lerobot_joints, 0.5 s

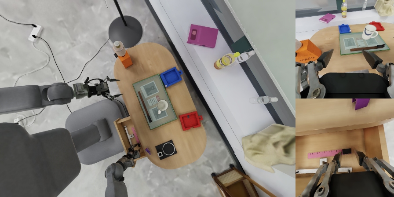R joints -31 45 -90 88 94 27 42, 206 -245 -72, 43 0 -90, 2 -100 1, 45. L joints 113 -73 -29 -123 -8 13 -2, 297 222 193, 81 -10 -58, -13 -99 -2, 88. Camera 411 54 841, 2 6 -100, 93 -37 0
{"right_j1.pos": -30.7, "right_j2.pos": 45.2, "right_j3.pos": -89.6, "right_j4.pos": 87.9, "right_j5.pos": 94.0, "right_j6.pos": 27.3, "right_j7.pos": 42.1, "right_grip.pos": 51, "left_j1.pos": 112.7, "left_j2.pos": -73.0, "left_j3.pos": -28.7, "left_j4.pos": -122.9, "left_j5.pos": -8.3, "left_j6.pos": 13.0, "left_j7.pos": -2.3, "left_grip.pos": 100}

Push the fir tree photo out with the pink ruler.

{"right_j1.pos": -33.1, "right_j2.pos": 46.4, "right_j3.pos": -86.5, "right_j4.pos": 84.4, "right_j5.pos": 93.9, "right_j6.pos": 25.6, "right_j7.pos": 40.1, "right_grip.pos": 52, "left_j1.pos": 112.7, "left_j2.pos": -73.0, "left_j3.pos": -28.7, "left_j4.pos": -122.9, "left_j5.pos": -8.3, "left_j6.pos": 13.0, "left_j7.pos": -2.3, "left_grip.pos": 100}
